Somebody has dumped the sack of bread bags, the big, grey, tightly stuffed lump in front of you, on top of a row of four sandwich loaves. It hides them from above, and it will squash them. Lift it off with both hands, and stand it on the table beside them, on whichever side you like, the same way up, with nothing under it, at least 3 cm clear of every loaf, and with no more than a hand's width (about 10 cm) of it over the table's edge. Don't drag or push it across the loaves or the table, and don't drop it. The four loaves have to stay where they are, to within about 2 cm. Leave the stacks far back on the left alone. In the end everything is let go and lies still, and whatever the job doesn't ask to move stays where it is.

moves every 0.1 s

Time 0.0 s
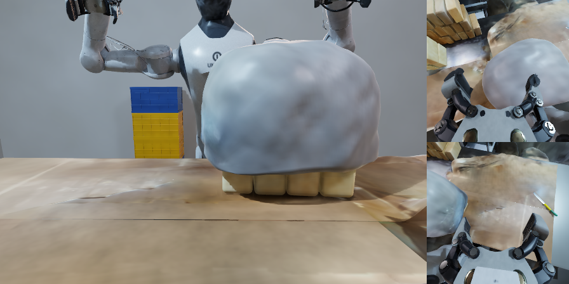C511 R414444440514556419402496480121e369459540 L582437435474554420405499531120e631449541

R508506499502499497460 L510499502500498502460
R516511498503497493460 L520498503500495504460
R524518497505495490471e501498502 L532497504500492507460
R525520497506495488490 L536498505500492509460
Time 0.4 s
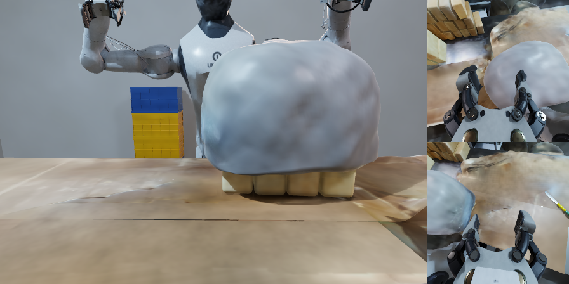C511 R421448440525557422404508475081e369460540 L591436436476552418403493524071e629449548

R525523497508495488500 L539500506501491510460
R526523497508495487500 L538501506501491510460
R528522496507494487500 L537504506501492510460
R527523497507495487500 L536506506501493510465
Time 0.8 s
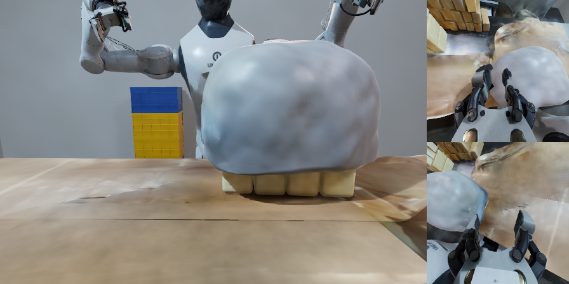C511 R431456438541558430409528470080e369460538 L606437439478550417403479513012e626449556

R527522497507494487500 L535511505502493511480
R526523497507494488500 L534514505502493512500
R527523497507494487500 L531520505502494512500
R528524498507494487500 L528524505503495512500
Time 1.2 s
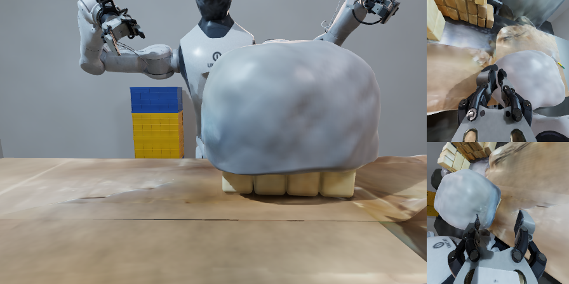C511 R442464437557555439419547466080e369462536 L618444440476549416407463505000e624451562

R527524498508495487500 L522530504504496512500
R527524498508494487500 L518532503504497512500
R527524498507494487500 L512535503504498512500
R526524498508495487500 L509536502505498511500
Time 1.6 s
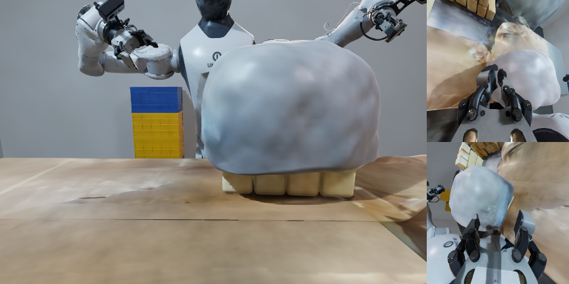C511 R453472436571548449432564465080e368464532 L625457441471550418415448499000e623452564

R526524498508494487500 L505537502506499511500
R526524498507494487500 L503536502506500512500
R525525498508495487500 L501537501506500511500
R526525498508494487500 L499538500507501511500
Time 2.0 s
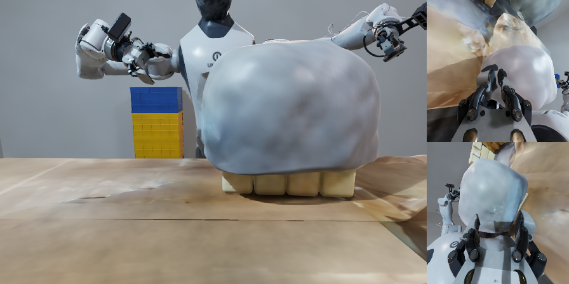C511 R463481435583538460448579467080e369469525 L626471442463551422424436494000e623453564

R526524498508494487500 L496538500508502511500
R525525498508495486500 L496539501508502510500
R525525498507495486500 L494539501509503509500
R524526499508494487500 L493538501509503509500
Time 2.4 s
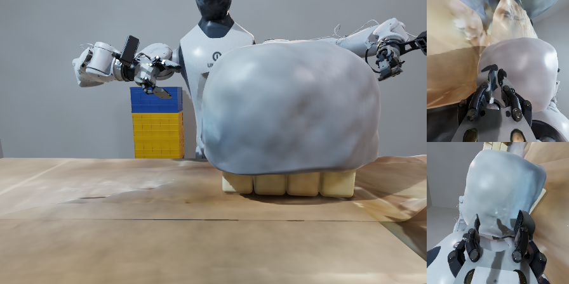C511 R473490434592524469467590471080e371478517 L624486442453553429433427489000e625453560

R524526499508494487500 L493538500509503509500
R524526499508495487500 L493538501510503509500
R522525499507495488500 L493535501509503508500
R518522500506496490500 L494530500507503506500
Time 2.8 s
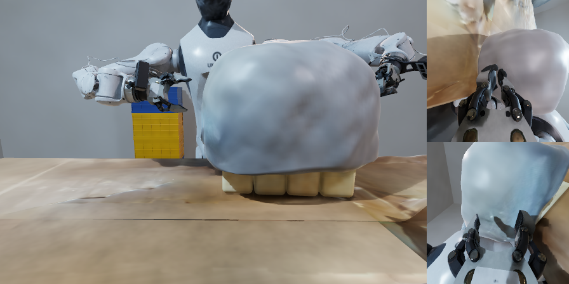C511 R482499433597510478485596478080e375488510 L621499441444555438441421483000e628453554

R514518500505497492500 L495525500506503505500
R508511500503498495500 L497514501504502503500
R506509500502499497500 L498511501503501502500
R506509500502499498500 L497511500
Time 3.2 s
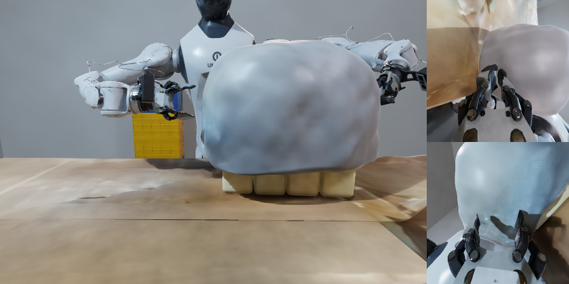C511 R485503433598505481492598481080e378493507 L620505441441555442444420481000e630453550

R507510501 L497513500
R506509501501499499500 L498510500501500501500
R504507501 L498509501
R503506501501499499500 L498507500501500501500
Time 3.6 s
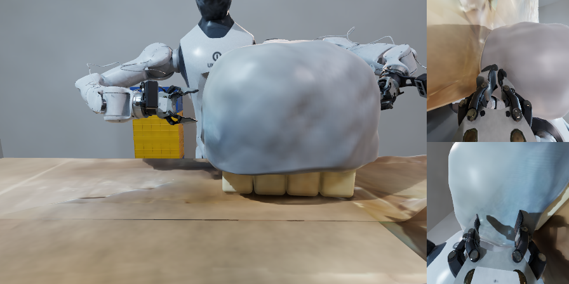C511 R487506433598503482493598482080e379495506 L619509441440555442445419480000e630454549

R503505500 L498507500
R504506500 L498506500
R504506501500500499500 L499506500501501500500
R503505501 L499505500
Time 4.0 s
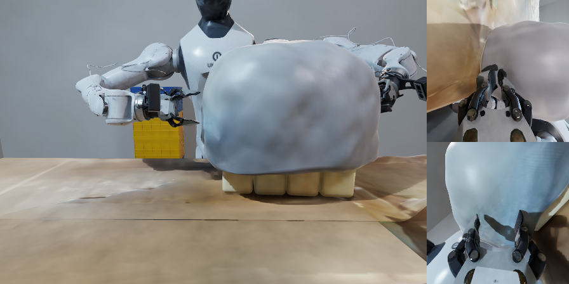C511 R488507433598502482494598482080e380496505 L619511441440556443445419480000e630454548

R501503501 L499503500
R501502500 L499502501
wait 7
R505501507 L492501506500501501500
R511502513 L485502513500502501500
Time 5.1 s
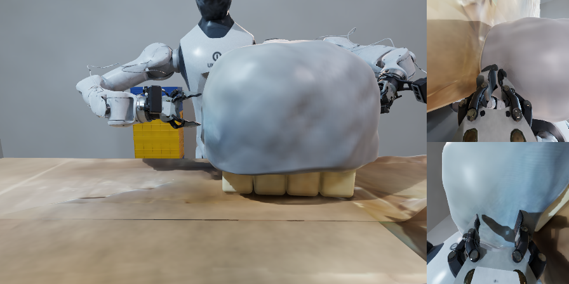C511 R489508434598502482494598482080e380497505 L617512442439556444445419480000e630454548

R519501515 L478501512501503500500
R523501511501499500500 L475500507500503500500
R523499507 L475499501
R519499504 L478499500
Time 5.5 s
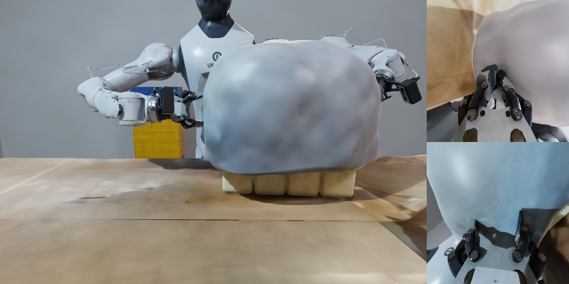C511 R496509437598502481494598483080e382499505 L609513445439556445444420480000e629453552

R518495505 L475495500
R520491509 L468491500500504501500
R518482511500496499500 L469483499500505502500
R517474512499496498500 L469474498499506504500
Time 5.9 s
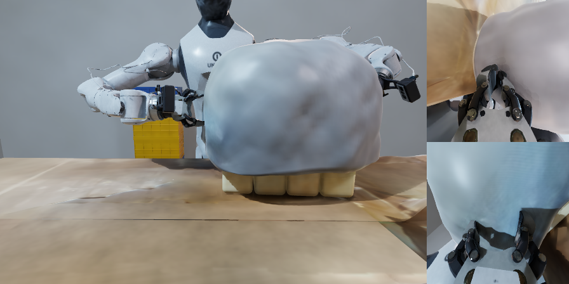C511 R497507435598504479492599485081e382499504 L609512445443560444442422475000e628452553

R513464507498496498500 L465464493497507504500
R509459503498496498500 L461458488497507505500
R499461500498496498500 L452460483497507505500
R491467500498495498500 L444465483497508505500
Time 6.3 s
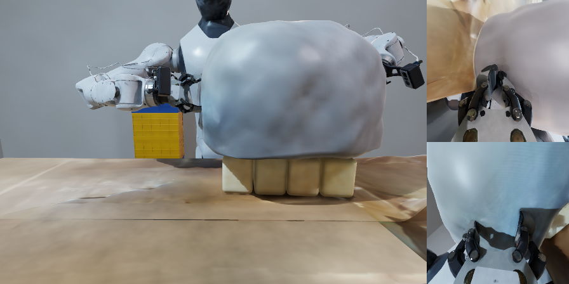C511 R495496431598504479492599485081e381496502 L607502440443560444443422475000e629452552

R484475501498496498500 L435472483497508504500
R479480501498498498500 L431475483497509504500
R478484505499499498500 L430479486497510504500
R478486507499499498500 L429480488497511504500
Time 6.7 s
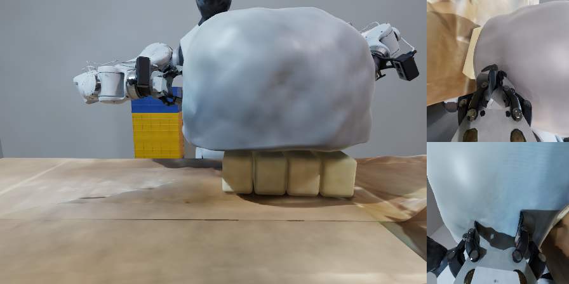C511 R483491428597504476492599485081e377491506 L595497432442560445441422477000e631453546

R478488509499500498500 L429483490498511505500
R478488509498500498500 L428483491498511505500
R478490511499500499500 L428485492498511504500
R478490512499499499500 L428485494498512504500
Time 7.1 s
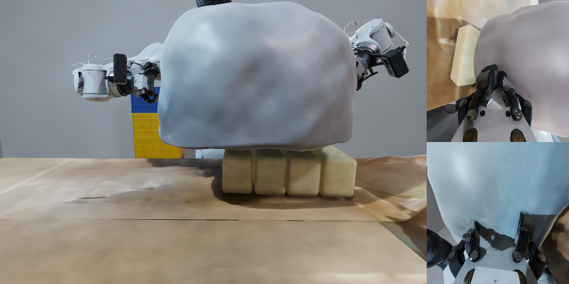C511 R470489427596504471491598485081e373485513 L582495426439559448441422481000e633455537

R478491513499499499500 L427486496499512505500
R480492514498500498500 L427486497499511505500
R479493513499500498500 L426487497499511504500
R479493513499500498500 L426487500499512504500
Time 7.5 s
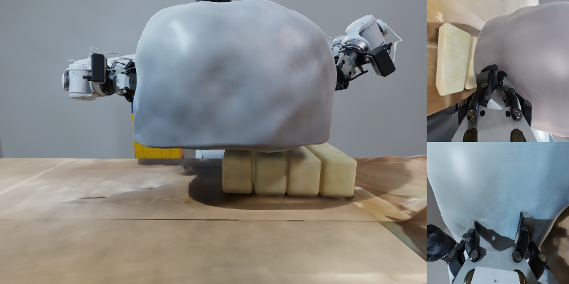C511 R457489429594504466491599485081e370477521 L569495420436559451440422484000e633457526

R480493513498500499500 L425488501499512504500
R479494513499501499500 L424489501499511504500
R480495513499501498500 L424489504499511504500
R479496513499501498500 L423489505499511504500
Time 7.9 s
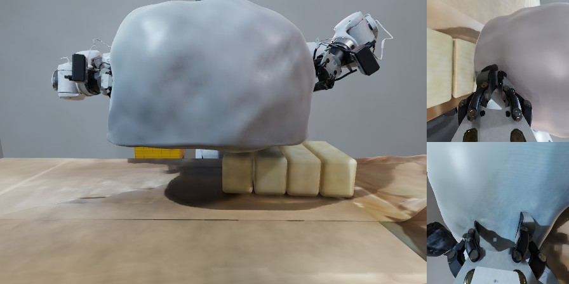C511 R445489431592504461490598485081e368469527 L557495415434559454439422487000e633459515

R481495513499501498500 L424490507499512504500
R480495512499502499500 L423490507499512504500
R481495513499502498500 L423490509500512504500
R482496513499502498500 L424490511500512505500
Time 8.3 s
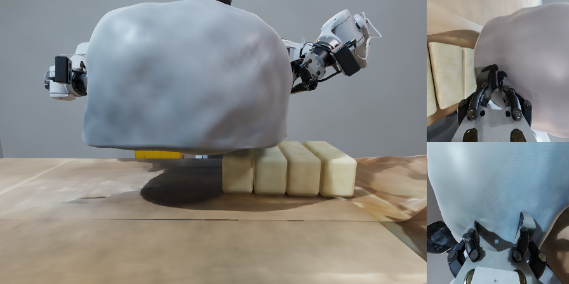C511 R431489433588504453489598486081e369460534 L541495410431559459438422491000e629462502

R482496512499502498500 L423490511500512505500
R483495511498502498500 L424490512500512504500
R482496511498503498500 L423490513500512504500
R483496511498503498500 L424489515500512505500
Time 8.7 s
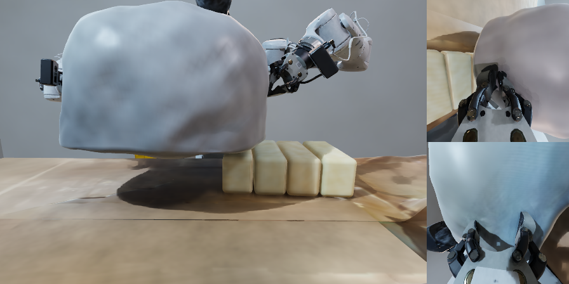C511 R419490436584503446488598487081e370453538 L527497406429559463438422495000e623465490

R483496511499503498500 L423489516500512505500e472502461
R484496511499503498500 L424489517500513504500e470501462
R484496510498503498500 L424489518500513504500
R484496509497503498500 L424490519500512505500
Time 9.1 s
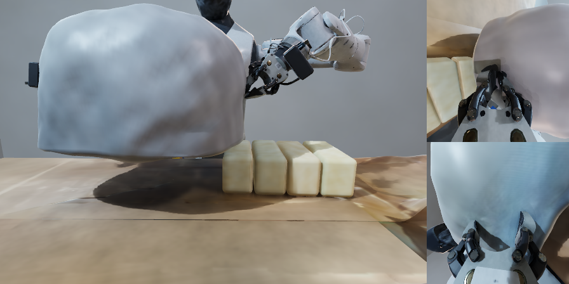C511 R407492440578503438487599489081e371449541 L513498402426559467438422499000e615466479

R484496509497503498500 L423491520500512505500
R485497509498503498500 L424491521501513504500
R486497509498504498500e501503511 L424491522501513504500
R486497508497504498500e501505512 L424491523500513504500
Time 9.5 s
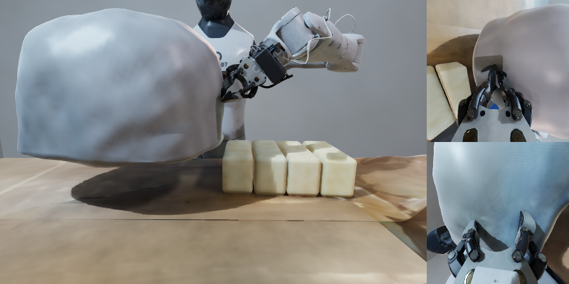C511 R395494443572503430486599490082e372448544 L498500399425559472438422503000e604467470

R486497507497504498500 L425491524500513505500
R486498507497504498500 L425491525501512505500
R487500508497504498500 L426493526501512504500
R488502507497504498500e500508509 L426494526501513504500
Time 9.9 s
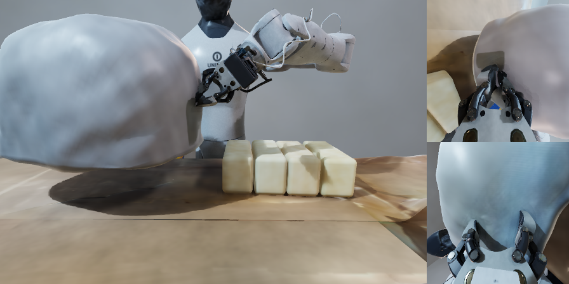C511 R384496446563502422486599491082e373448547 L484502396423559476438422507000e592467463

R489504506497504498500e500512510 L427496527501513505500
R489504505497504498500 L428498528501512505500
R490507504497504497500 L430501530502512505500
R491512503497504497500 L432505532502512504500
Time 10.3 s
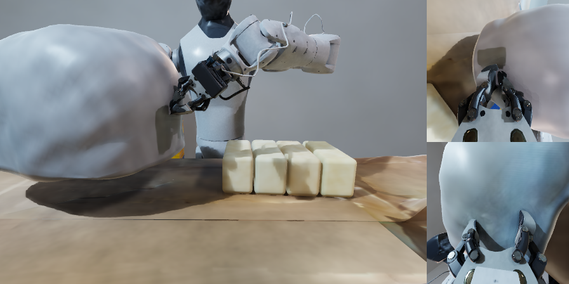C511 R374500450554501416485599492082e373450550 L472506394422559480439422510000e580468458

R496519500497502498500 L439512534502510504500
R500524498497500498500e494525494 L445517535502509505500
R506528496497498498500e493529491 L452521536502508505500
R510527494496497498500 L457521535502508505500
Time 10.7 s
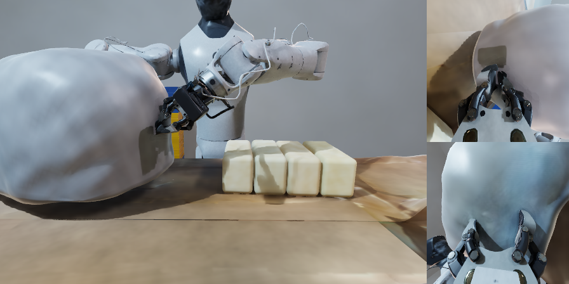C511 R366513452547501412485599493082e371459548 L463519394422560481438422511000e571474457

R515528493497495497500 L462522534502509505500
R517529492497495497500 L465523534502509505500e482522504
R519525490496495498500 L467521532502508505500e484522504
R520520488495494499500 L468517531503507506500
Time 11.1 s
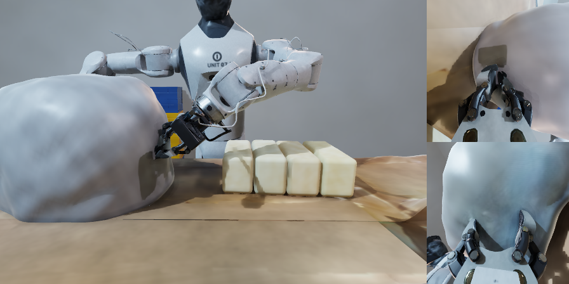C511 R365528453546501411486599494082e370470546 L461533395422560481437423512000e568481459

R519514486495494499500 L468508530503508507500
R520512488497494499500 L469510532503508505500
R516509492498493499500 L474510531503508504500
R511507496498493499500 L479511529503509504500
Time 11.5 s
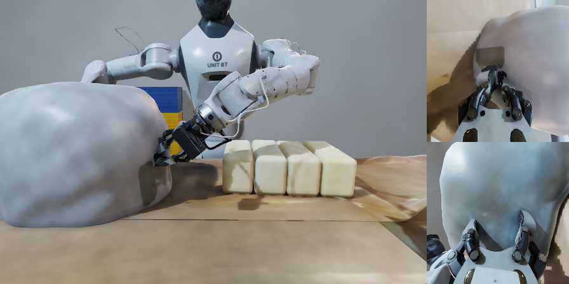C511 R365534452547498412487599491082e371480544 L461537393421558480440421513000e567483459

R505505498498494500500e506524502 L488510526504508504500
R501503501499495500500e509526508 L494507522504508503500
R498503503 L498508520504507501500
R500502502 L497507516503505500500
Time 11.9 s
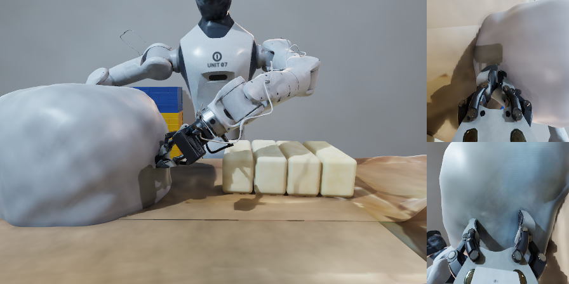C511 R364535452550497414487599489080e373487545 L462538395418556485442420515000e567484460

R500502502 L500506511503503500500
R498501503e508515509 L503506508502503500500
R498501504e509518510 L504505505
R496498502 L505503502
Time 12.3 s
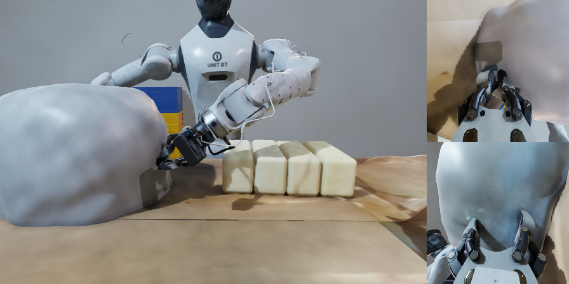C511 R364537454552498415488599490080e376492547 L463539397418556489443419515000e567485460

R494496500 L505501500
R495497501 L506500498
R496498501e505510504 L507500497
R496498501e506512504 L507500496
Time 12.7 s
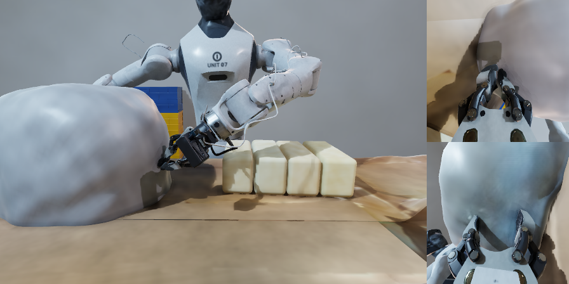C511 R362537454552498415488599490080e377494548 L464540397418556489443419515000e568485460

R496496500 L505500496
R498497499 L503499497
L502499499
L501499499
L502499499
L502499499
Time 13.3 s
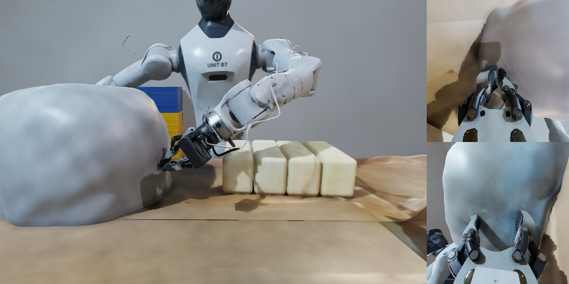C511 R361536454552497414488599489080e377496548 L465540396418556489443419515000e569485460

hold
hold
hold
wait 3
R491496505500503500540 L506488496500500500540
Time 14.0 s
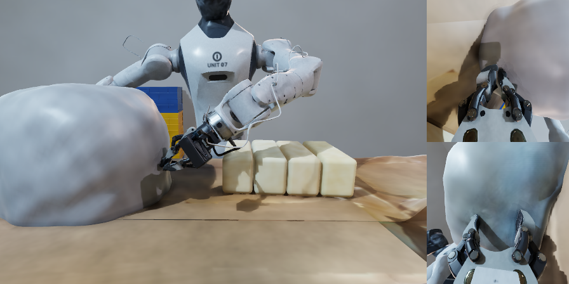C511 R361536454551497414488599489086e378495549 L466539396418556489443419515004e569484460

R483491509500506500540 L513477493500500500540
R479485513500507500528 L516465489500499501540
R480480515500507500509e504492521 L515459490500499501540
R481476516500507500500e506491524 L512455491499500500540
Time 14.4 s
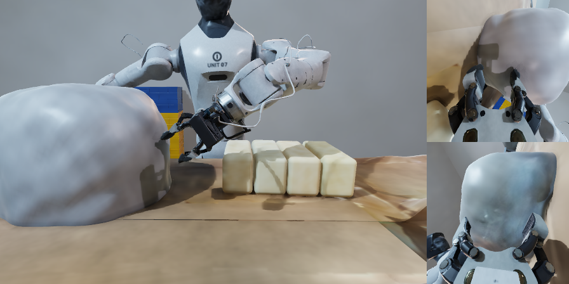C511 R353529459543497410487599490119e378492555 L472526393418556489443419514062e575478459

R482473516500506500500 L511454492499500500540
R484472514500505501500 L508454494499500501540
R486471514500505501500 L508456494499500501536
R493483509 L504473497499500500522
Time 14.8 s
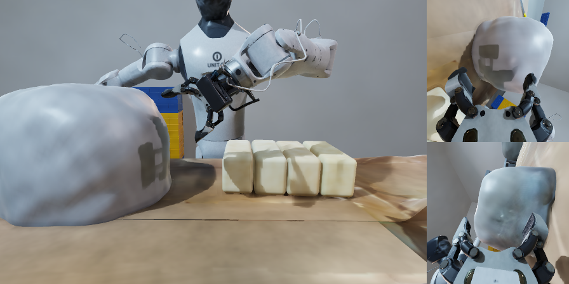C511 R347518464536497407486599491119e380487562 L475510391418556489443419515114e578471458

R498495503 L501489498499500500509
hold
hold
hold
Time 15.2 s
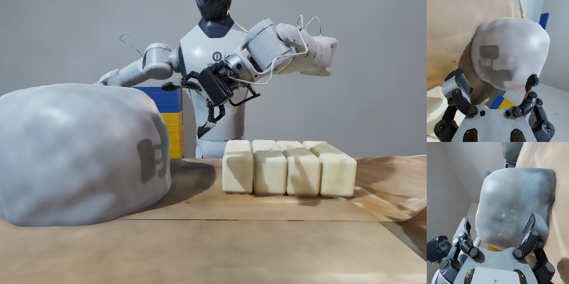C511 R346517465535497407485599491119e380487563 L476508391418556489443419515119e578470458

hold
hold
hold
hold
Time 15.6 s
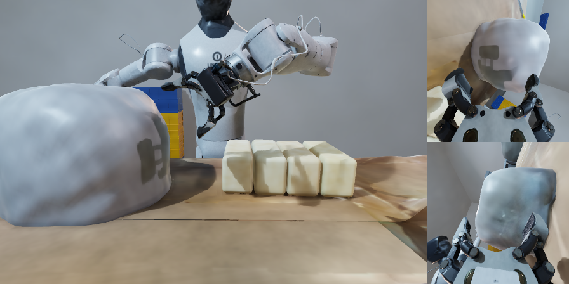C511 R346517465536497407485599491119e380486563 L476508391418556489443419515119e578470458

hold
hold
hold
hold
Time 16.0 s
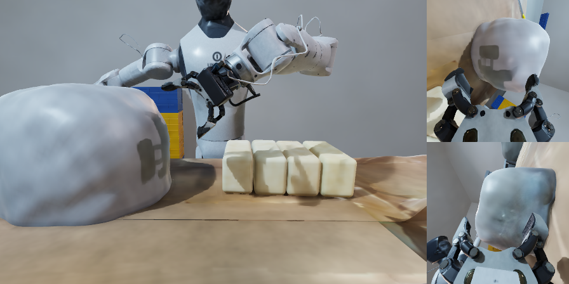C511 R346518465536497407485599491119e380486563 L475508391418556489443419515119e578470458

hold
hold
hold
hold
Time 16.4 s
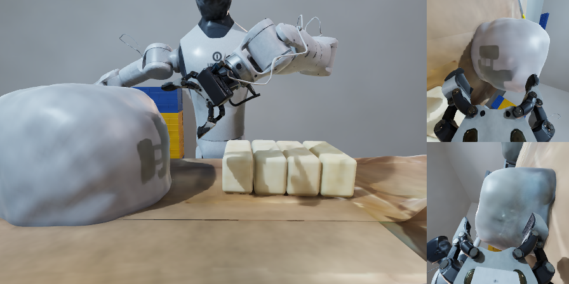C511 R346518465536497407485599491119e380486563 L476508391418556489443419515119e578470458

done
